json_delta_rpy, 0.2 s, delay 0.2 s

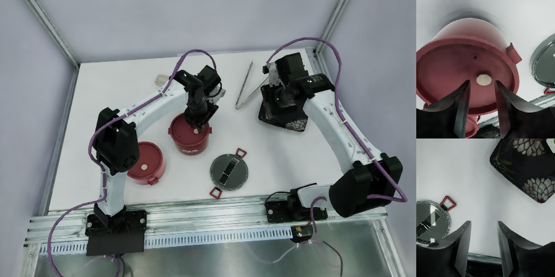R 286 -241 202, 48 11 -87, 22 -97 0, 37. L 301 12 118, 16 -14 -98, -66 -75 0, 34. Camera -151 -8 888, 46 -2 -89, -7 -100 -2

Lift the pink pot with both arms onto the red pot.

{"right": {"position": {"x": -10.4, "y": 53.3, "z": -2.3}, "rotation": {"roll": 2.6, "pitch": 1.3, "yaw": 1.6}, "grip": 0.35}, "left": {"position": {"x": -17.8, "y": 52.8, "z": 1.7}, "rotation": {"roll": -3.0, "pitch": 1.1, "yaw": 5.2}, "grip": 0.38}}
